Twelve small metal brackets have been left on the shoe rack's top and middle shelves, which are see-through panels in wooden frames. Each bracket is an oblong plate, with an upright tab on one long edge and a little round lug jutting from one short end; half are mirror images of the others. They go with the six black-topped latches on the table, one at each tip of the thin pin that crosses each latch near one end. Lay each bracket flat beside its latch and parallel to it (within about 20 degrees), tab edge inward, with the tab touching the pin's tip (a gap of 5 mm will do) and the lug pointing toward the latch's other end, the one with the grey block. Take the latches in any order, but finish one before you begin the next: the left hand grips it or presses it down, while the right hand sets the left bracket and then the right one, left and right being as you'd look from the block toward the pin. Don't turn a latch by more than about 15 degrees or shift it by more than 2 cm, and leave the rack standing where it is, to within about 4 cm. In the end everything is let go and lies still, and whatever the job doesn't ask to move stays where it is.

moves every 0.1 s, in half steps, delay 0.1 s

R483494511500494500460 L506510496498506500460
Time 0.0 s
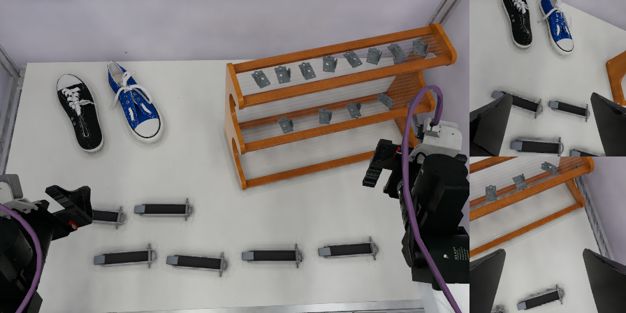C565 R584676331520544588598498479095 L425688316495533594591463517094

R467490522500488502460 L512520493496512500460
R444480539498480502460 L521538485492522500460
R427466548502474502460 L527552477488528499460
R436464543504478502465 L525546479490526501460
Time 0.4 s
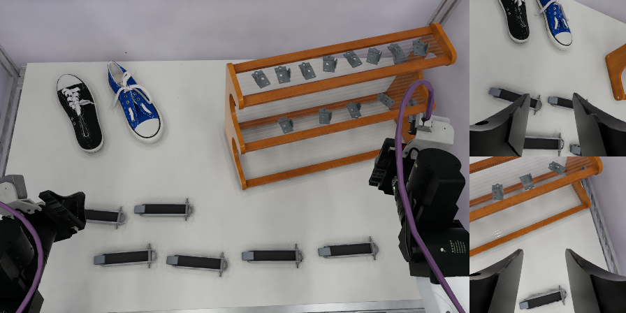C565 R580676334515545588599498484045 L426692315500536593592463515044

R436468541504478502480 L531546474490530501464
R432460540506476502500 L532552472490534501484
R419450548506472504500 L532564468488536499494
R434462536504476504500 L525548475490530499500
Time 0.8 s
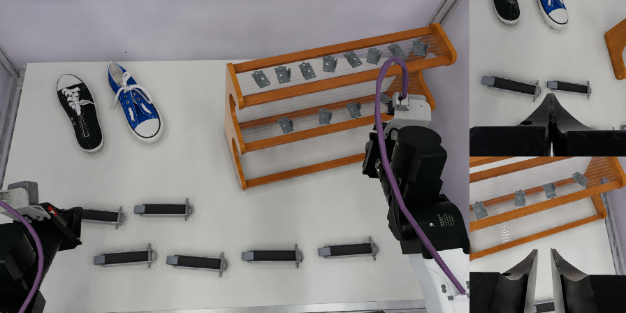C565 R571674341506547588600498495018 L429700312511542590593463506000

R434468534504476502500 L527552473490532499500
R430470534502476502500 L528556471492534500500
R416462543504470502500 L526576463488536499500
R430468534504476502500 L524558469492530500500
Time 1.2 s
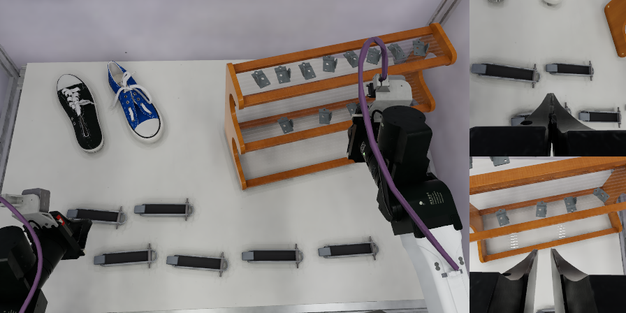C565 R561670347496547588600499505018 L432710308522548585592462498000

R432474532504476500500 L524554471492530500500
R428472530504474500500 L524556471492528500500
R414460541506470502500 L522572465490530497500
R430468532504474502500 L518556471492524498500
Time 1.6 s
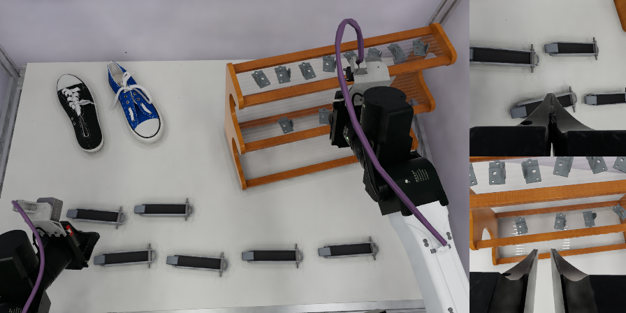C565 R552668353487547587599500515018 L434720304531553579591461491000

R428474530504474500500 L515546477494520498500
R426476530504474500500 L517540481496520498500
R410468537506470500500 L515550479494518498500
R426474530504474500500 L511540485496514498500
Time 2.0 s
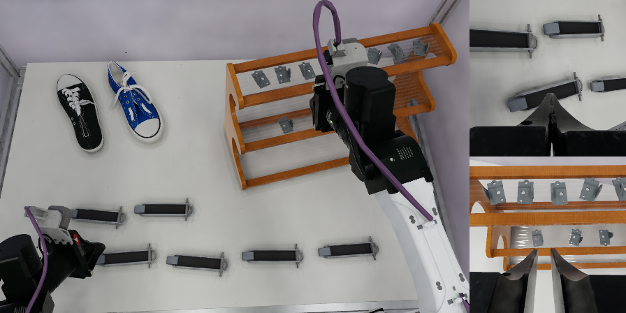C565 R542666359478546586597501525018 L435728300537557573590459486000

R428478528504476500500 L508526492502512498500
R428478526504476500500 L508516500506510498500
R422472530506474502500 L508516502506508498500
R433476522506476502500 L506512502506506498500
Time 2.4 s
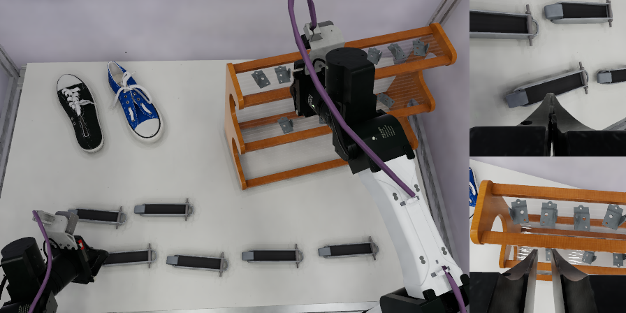C565 R532664366470546584594501533018 L436734297540560570589458485000

R443486517504480502500 L506504504506506498500
R449488511504482500500 L504496506508506498500
R449482513506482500500 L504494506508506498500
R451484511506484500500 L506494504506506498500
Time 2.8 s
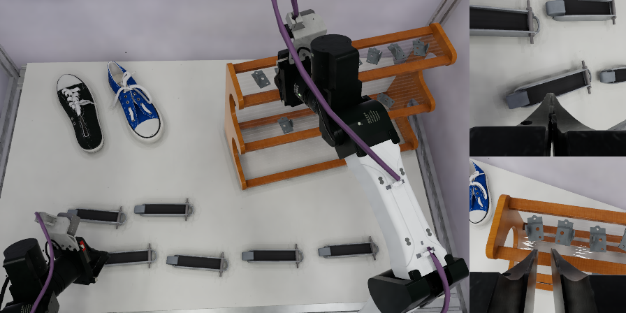C565 R525663370464545582592501540018 L436736297540559570589458485000

R460488508506486500500 L506496502506506498500
R468490502504488500500 L506496502504506498500
R472490502506488502500 L504498500
R472488504506490502500
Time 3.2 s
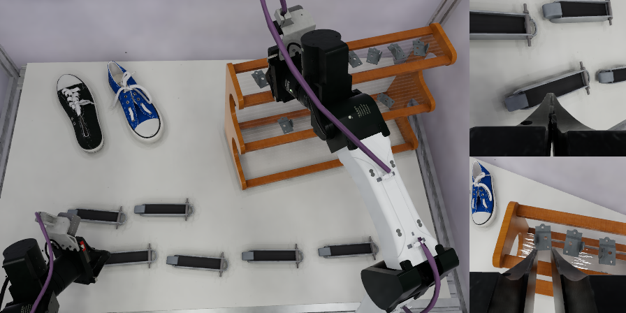C565 R522664372461545581590501543018 L436735298542558570589458482000

R470492506506490502500
R469494510506490502500
R469490508508490502500
R474482507510490503500
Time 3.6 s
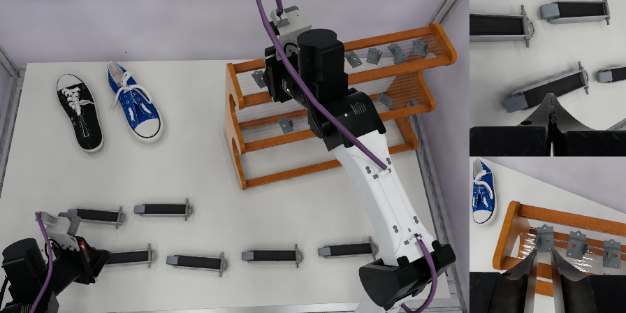C565 R520666372460546579590501544018 L437735298543557570588457481000

R476474503510492503500
R478474503510492505500
R478474501510492505500
R480476501510492503500
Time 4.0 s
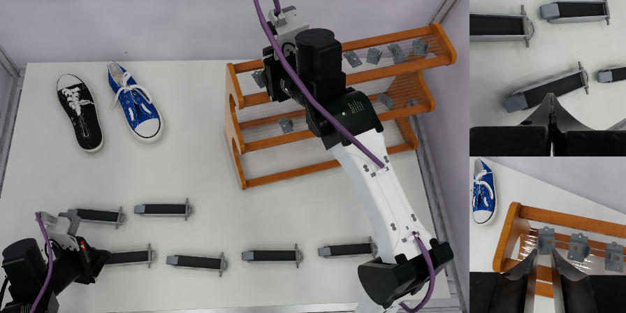C565 R520666373460546579589501545018 L437735298543557570588457481000

R482478501508494502500
R488482501506496502500
R494488502
hold
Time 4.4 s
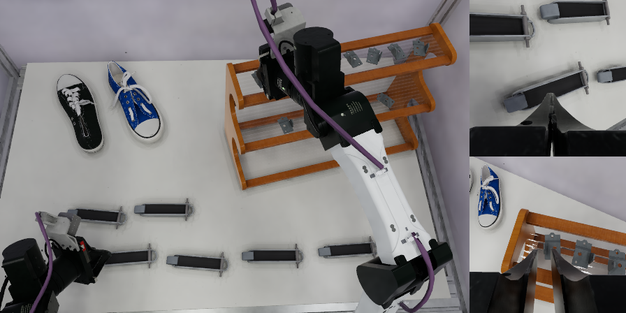C565 R517663373457542580588501547018 L437735298543557570588457481000

R502506502
R502506500
R502504500
hold
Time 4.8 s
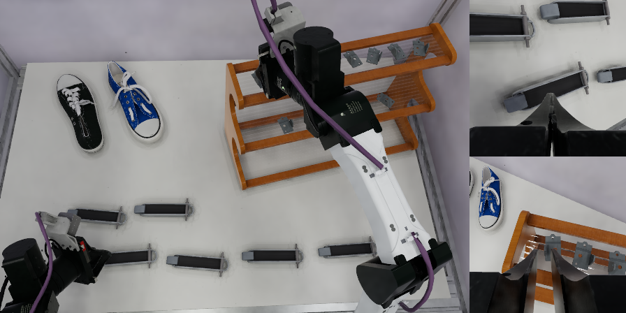C565 R517663373457542580588501548018 L437735298543557570588457481000

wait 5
R500512506502500500500 L496518508502500502500
R497520512504502502500 L493536516506500504500
R497526516 L495550512504500504500
R497524514 L495548510504500502500
R499504510508502502500 L495528512506500504500
R500504506506502502500 L495516512508500504500
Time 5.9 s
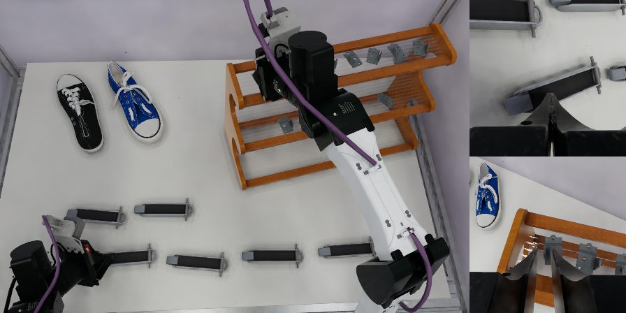C565 R516668375457542579588501548018 L437743297543559568588456482000

R504516500 L495510510506500504500
R506514496 L496512504
R506506494 L496510502
R506492492 L496512498498500504500
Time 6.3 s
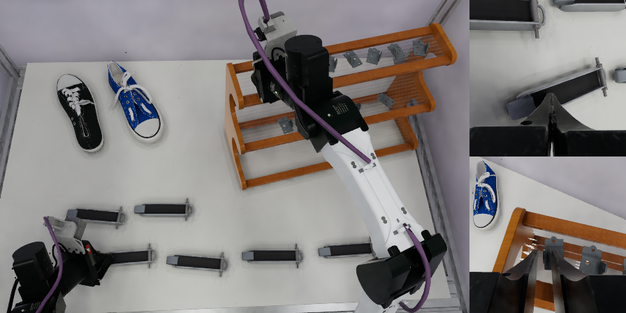C565 R515673376457544579588501548018 L437745298543558569588457482000

R509486490506502502500 L496516494494498504500
R509486488 L497520490492498504500
R511488487 L497520490492498504500
R511492487 L497518490492498504500
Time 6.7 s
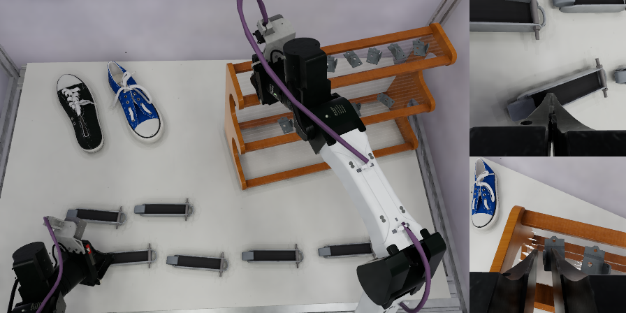C565 R515674377457543579588501548018 L437745298543558570588457481000

R511492487 L497518490492498504500
R511492487 L497520490492498504500
R511492487 L497520490492498504500
R511492487 L497518490492498504500
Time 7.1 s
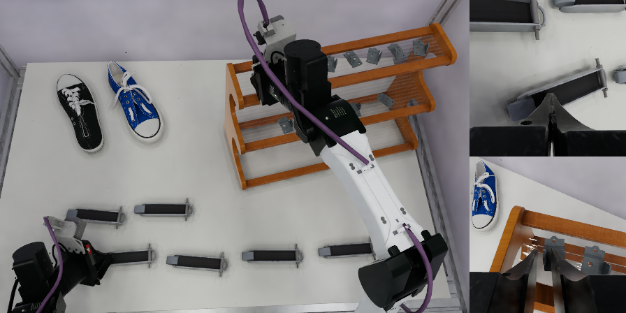C565 R515674376456542580588501548018 L437745298543558570588457481000

R509492488 L497518490494498504500
R506492492 L497518490494498502500
R504494496 L497518490494498502500
R504498498 L497518490494498502500
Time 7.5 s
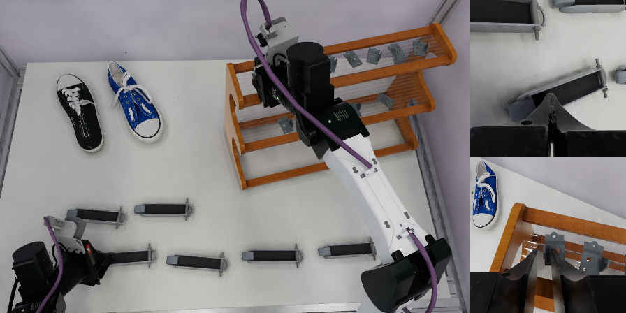C565 R516673375456541580588501548018 L437745298543557570588457481000

L499518488492498502500
L499516488492498502500
L499516488492498502500
L497516488492498502500
L497516488492498502500
R500502500498500498483 L497516488492498502500
